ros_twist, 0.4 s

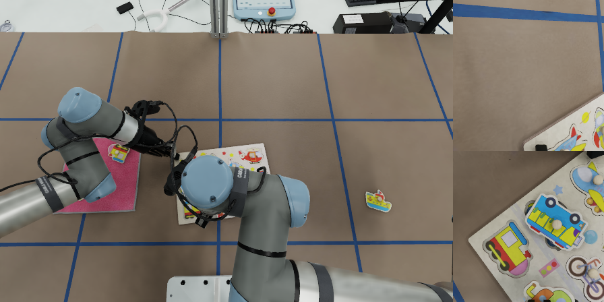R 303 7 62, 0 0 -100, 87 -49 0, 12. L 461 132 19, -9 -52 -85, -14 -84 53, 0. Camera 228 -19 692, 35 -1 -94, -1 -100 1

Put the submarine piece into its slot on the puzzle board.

right_twist: {linear: {x: 0.021, y: -0.120, z: 0.000}, angular: {x: -0.01, y: 0.00, z: -1.61}}
right_gripper: {position: 0.000}
left_twist: {linear: {x: 0.000, y: 0.000, z: 0.000}, angular: {x: 0.00, y: 0.00, z: 0.00}}
left_gripper: {position: 0.000}
